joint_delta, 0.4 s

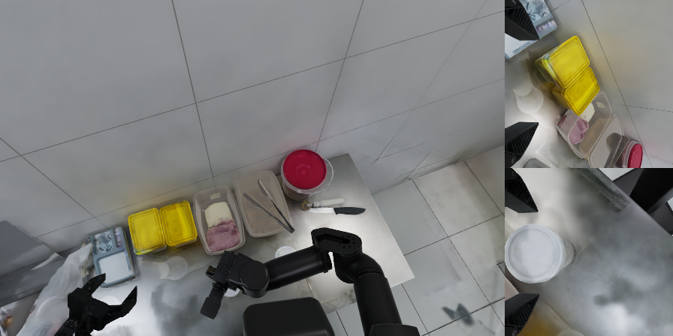R joints -66 -5 101 -107 29 42 86, 252 119 135, 0 0 -100, 45 89 0, 103. L joints 33 7 60 -140 1 43 -77, 259 439 265, 74 -31 -60, -38 -92 1, 103. Camera 75 58 1370, 45 -2 -89, -4 -100 1

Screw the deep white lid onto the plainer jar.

R500501503505500500496467
